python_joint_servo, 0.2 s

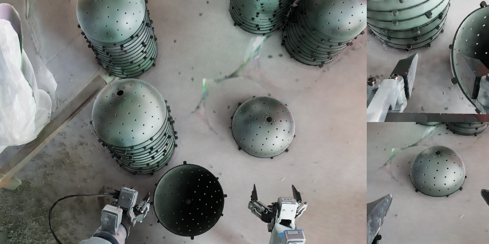R joints -113 71 28 123 12 -15 2, 302 -207 234, 80 14 -58, 17 -99 -1, 101. L joints 115 -75 -17 -122 -17 26 -14, 219 150 163, 61 -12 -78, -7 -99 10, 46. Camera 145 10 1332, 25 5 -97, 19 -98 0
right.servo_j([-1.979, 1.237, 0.487, 2.141, 0.208, -0.255, 0.037])
right.gripper.move(0.101)
left.servo_j([2.008, -1.306, -0.303, -2.121, -0.289, 0.452, -0.252])
left.gripper.move(0.046)

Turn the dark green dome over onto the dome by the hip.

left.servo_j([1.974, -1.304, -0.266, -2.107, -0.335, 0.483, -0.298])
left.gripper.move(0.045)
